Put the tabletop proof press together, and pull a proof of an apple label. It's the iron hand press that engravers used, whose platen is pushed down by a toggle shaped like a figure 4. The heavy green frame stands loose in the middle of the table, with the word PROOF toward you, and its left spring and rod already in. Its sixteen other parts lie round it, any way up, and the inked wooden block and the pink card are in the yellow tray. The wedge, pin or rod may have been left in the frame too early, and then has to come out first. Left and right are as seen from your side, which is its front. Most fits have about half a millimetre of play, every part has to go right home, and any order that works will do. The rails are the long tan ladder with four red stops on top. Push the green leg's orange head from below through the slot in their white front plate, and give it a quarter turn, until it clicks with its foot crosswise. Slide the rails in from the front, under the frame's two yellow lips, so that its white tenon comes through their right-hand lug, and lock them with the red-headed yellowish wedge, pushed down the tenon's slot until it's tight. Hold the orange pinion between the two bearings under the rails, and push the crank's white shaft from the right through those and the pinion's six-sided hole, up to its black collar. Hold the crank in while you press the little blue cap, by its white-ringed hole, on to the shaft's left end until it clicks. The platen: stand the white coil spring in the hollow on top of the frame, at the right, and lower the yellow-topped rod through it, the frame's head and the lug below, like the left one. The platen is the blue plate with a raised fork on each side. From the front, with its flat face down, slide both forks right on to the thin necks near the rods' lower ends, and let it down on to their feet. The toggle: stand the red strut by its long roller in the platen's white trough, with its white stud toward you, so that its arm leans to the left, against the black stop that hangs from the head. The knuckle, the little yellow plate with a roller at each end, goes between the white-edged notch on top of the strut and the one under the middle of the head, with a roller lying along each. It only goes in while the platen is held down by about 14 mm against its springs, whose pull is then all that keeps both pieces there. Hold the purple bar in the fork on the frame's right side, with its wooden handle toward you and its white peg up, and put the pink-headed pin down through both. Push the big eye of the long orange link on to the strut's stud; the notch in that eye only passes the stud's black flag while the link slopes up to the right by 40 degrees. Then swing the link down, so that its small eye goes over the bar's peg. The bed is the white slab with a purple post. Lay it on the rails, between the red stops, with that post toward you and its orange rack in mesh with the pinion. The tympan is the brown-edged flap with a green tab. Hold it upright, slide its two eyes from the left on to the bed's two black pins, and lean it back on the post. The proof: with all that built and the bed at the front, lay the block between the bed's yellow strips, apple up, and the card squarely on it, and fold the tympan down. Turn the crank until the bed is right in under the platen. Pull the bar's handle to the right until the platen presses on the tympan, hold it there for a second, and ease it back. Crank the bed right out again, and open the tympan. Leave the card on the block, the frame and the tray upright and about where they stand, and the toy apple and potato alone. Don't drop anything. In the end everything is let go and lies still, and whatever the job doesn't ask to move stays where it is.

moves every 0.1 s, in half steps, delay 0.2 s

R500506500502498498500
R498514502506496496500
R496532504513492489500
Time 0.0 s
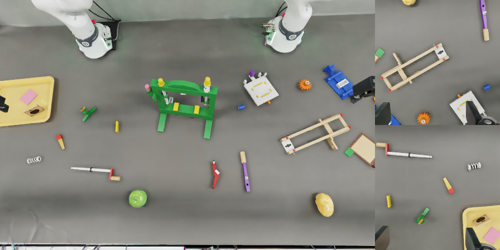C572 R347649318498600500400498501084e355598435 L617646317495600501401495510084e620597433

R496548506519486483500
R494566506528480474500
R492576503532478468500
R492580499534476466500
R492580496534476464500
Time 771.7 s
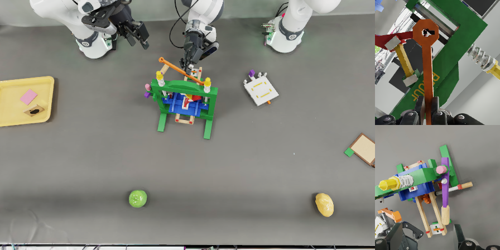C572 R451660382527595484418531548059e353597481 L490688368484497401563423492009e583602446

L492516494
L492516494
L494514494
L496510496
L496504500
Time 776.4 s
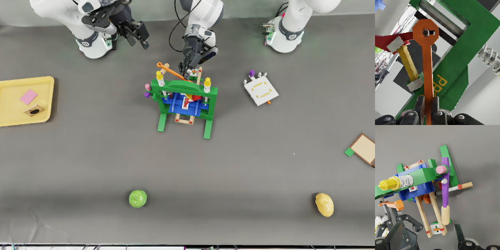C572 R451660382527595484418531548059e353597481 L488690364481498402562423489009e582603445

L493500478
L493502480
L495502482
L495502484
L495502486
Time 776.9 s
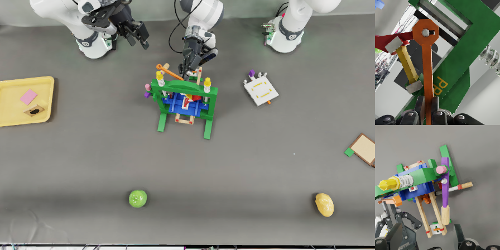C572 R451660382527595484418531548059e353597481 L488690362481499402562423488009e583603444

L495502488
L495502488
L495502490
L496502494
hold
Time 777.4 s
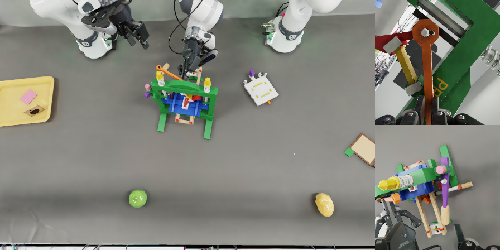C572 R451660382527595484418531548059e353597481 L488690361481499402563423489009e582604443

hold
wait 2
L498502504498500498490
L496504506496502494490
L494506508495502490490
L494510508493504484490
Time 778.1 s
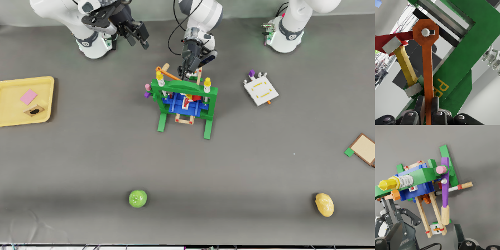C572 R451660382527595484418531548059e353597481 L488690360481498402563423489009e581604443

L491512509493504480490
L491514509494504476490
L491516509494502474490
L489516509494502472490
L489518509494500470490
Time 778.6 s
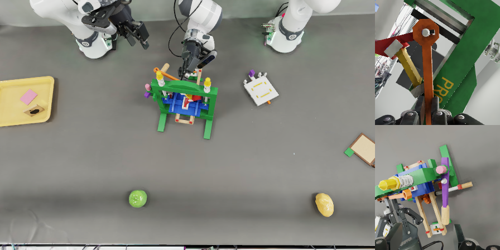C572 R451660382527595484418531548059e353597481 L486692361479496402554416492009e580605443

L491520509494500470490
L492520507494500470490
L494520508494500470490
L494520508496500468490
L494520508496500470490
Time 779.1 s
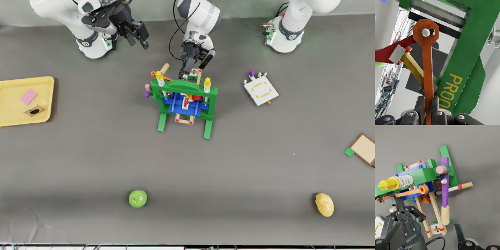C572 R451660382527595484418531548059e353597481 L484695362478497402538408495009e577607442

L496518506496500470490
L496518506496500474490
L496516504496498476490
L498514504497498478490
L498512504497498482490
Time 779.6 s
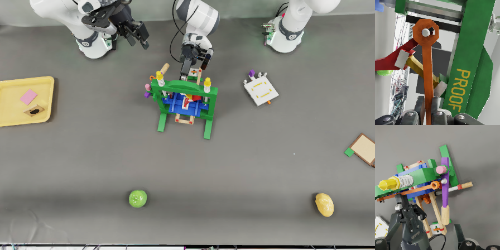C572 R451660382527595484418531548059e353597481 L483699362478497402522402498009e575609441

L498508502499498486490
L500504502501498490490
L500502502501498492490
hold
hold
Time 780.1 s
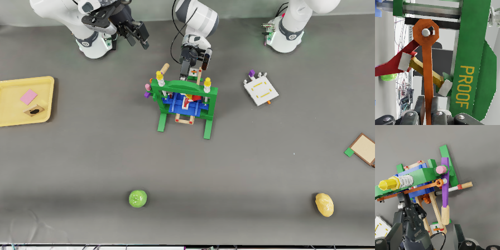C572 R451660382527595484418531548059e353597481 L483701362478497402513401500009e573610441

hold
hold
hold
hold
L502498504
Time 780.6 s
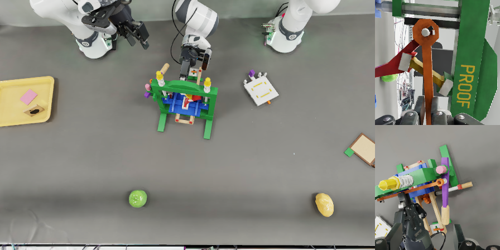C572 R451660382527595484418531548059e353597481 L483701362478497402511401500009e573610441

L502498504
L502498504
L502498504
L502498504
hold
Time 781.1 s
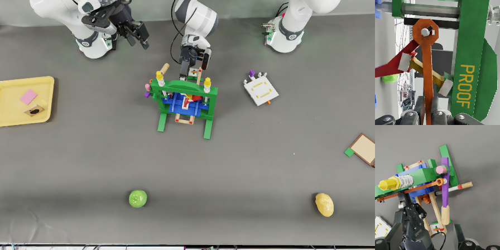C572 R451660382527595484418531548059e353597481 L483701362479498402511401500009e573610441

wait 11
L500500502
L500500502498502500490
L500502502496502498490
L500502502494502496490
L500504500494502496490
L500504500492502494490
L500506498492502494490
L498506498493502492490
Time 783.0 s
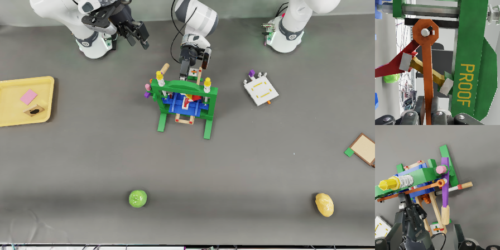C572 R451660382527595485418531548059e353597481 L483702362479499402509400499009e573610441

L498506496493502492490
L498508496493502490491
L498510496493502490491
L498512496493502488491
L498512496493502488490
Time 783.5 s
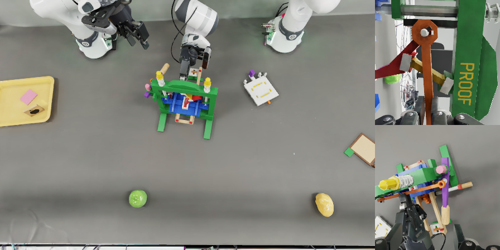C572 R451660382527595485418531548059e353597481 L483702363479499402507400500009e573610441

L498514496493502488490
L498514496493502488490
L498516496493502488490
L498516496493502490490
L498516496493502490490
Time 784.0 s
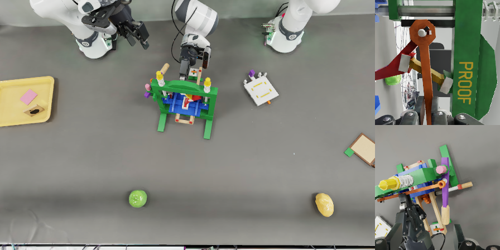C572 R451660382527595485418531548059e353597481 L483702363479499402504400501010e573610441

L498516496493502490490
L498516496493502490490
L498516496495502492490
L498516496496502494490
L498516496
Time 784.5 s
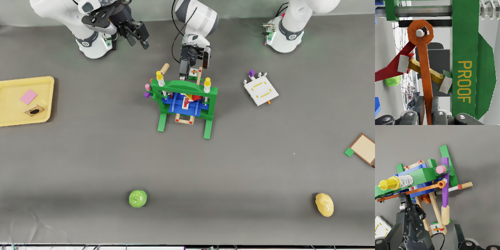C572 R451660382527595485418531548059e353597481 L483702363479497402501400502010e573610441

L498516496
L498516496
L498516496
L498516496
L498516496
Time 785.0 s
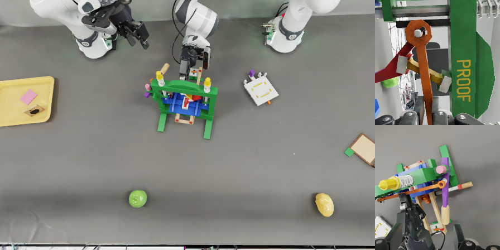C572 R451660382527595485418531548059e353597481 L483702363478495403499400505011e572611441

L498516496
L498516496
L498516496
L498516496
L498516494504498500490
L498516494
L496516494
L496516494
L496516494
L497516492
L497516492504496500490
L497516492
L497516492
L497516492
L496516494
L496516494
L496516494506496500490
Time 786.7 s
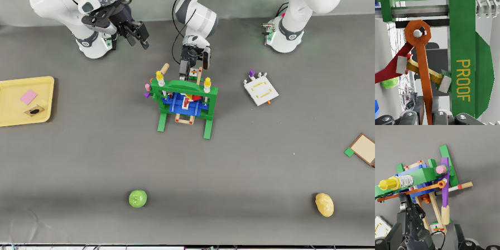C572 R451660382527595485418531548059e353597481 L483702363478494403499400506011e572611441

L496516494506496500490
L496516494506496500490
L496514494506496500490
L496514494506496502490
L496512494506498504490
L498512494506498504490
L498510494507498508490
L498508494507498510490
L498506494507498512490
L498504494509498517490
L498502494509498517490
L498500494509498519490
L498500494509498519490
L498500494509498519490
L498500494509498517490
L498500494509498517490
L498500494509498517490
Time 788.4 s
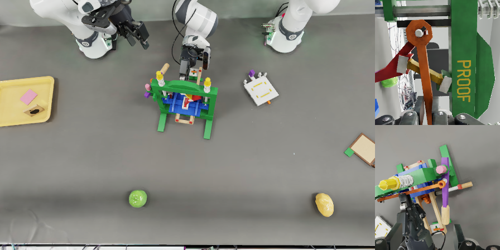C572 R451660382527595485418531548059e353597481 L483702363478494403501400506011e572611441

L498500494507498512490
L498500494505498508490
L498500494506498506490
L500498496
L500496498
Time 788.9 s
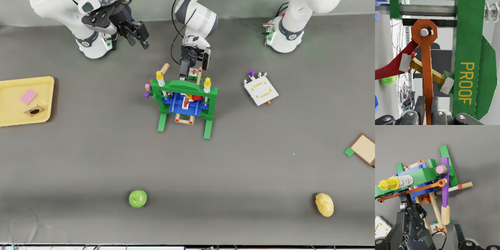C572 R451660382527595485418531548059e353597481 L483702362479496402507400503009e572611441

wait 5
L500498500500500498490
L500500500
L500502500498500496490
L500502500498500494490
L500504500499500492491
L500506500499500490490
L500508500497500486490
L500508502497500486490
L500510502497502484491
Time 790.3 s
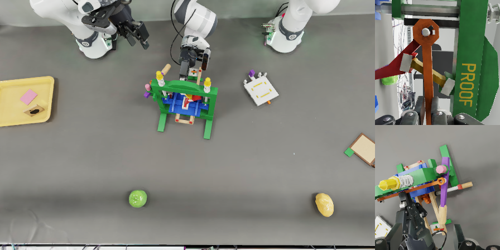C572 R451660382527595484418531548059e353597481 L483702362480496402508400502009e572611441

L500510500497502486490
L500510500497502486490
L500510500497502486490
L500508500497502486490
L500508500497500488490
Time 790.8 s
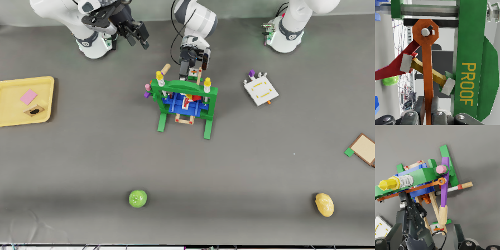C572 R451660382527595484418531548059e353597481 L483702362480497402506400502009e572611441

L500506500497500490490
L500504500497500492490
hold
hold
hold
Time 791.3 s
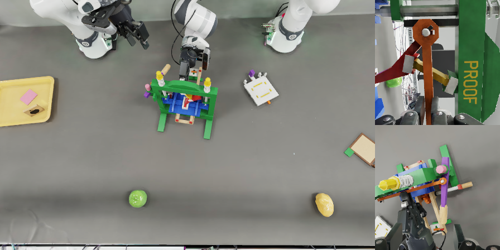C572 R451660382527595484418531548059e353597481 L483704362479497402501400502009e572611441

hold
hold
L500496500498500502514
L500496500498500502508
L500496500498500502508
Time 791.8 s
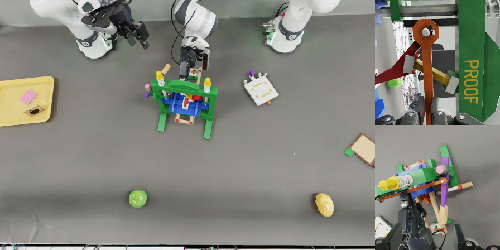C572 R451660382527595484418531548059e353597481 L483704362479498402500400503009e571611440

L500496500
L498492500
L498490500
L500492502
L500494502
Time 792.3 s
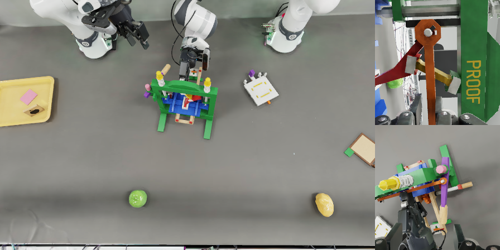C572 R451660382527595484418531548059e353597481 L483704362479497402500400503017e571612440

hold
hold
hold
hold
hold
hold
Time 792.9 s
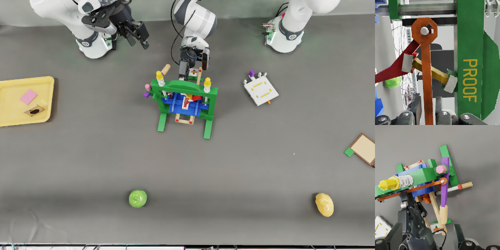C572 R451660382527595484418531548059e353597481 L482703362479496402500400504017e571612441

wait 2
L503500508
L505500514
L510500535
L515502553
L534500564502496500500
